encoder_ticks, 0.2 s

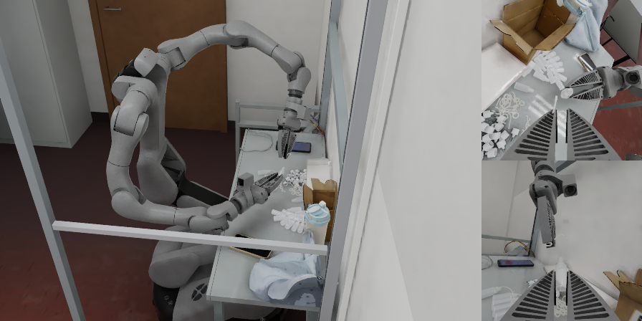R joints -101 -18 3 -101 12 15 50, 504 -60 139, 61 79 1, 78 -60 19, 17. L joints -28 32 129 -74 -99 46 -51, 520 24 189, -14 -62 -77, -74 -46 50, 15. Camera 518 -1548 1231, -9 82 -56, 99 11 0
897,1843,2082,899,2179,2217,2621,17,1733,2409,3515,1211,920,2572,1469,15

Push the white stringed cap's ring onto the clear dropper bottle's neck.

926,1843,2076,950,2196,2273,2652,4,1742,2434,3512,1220,926,2557,1429,9
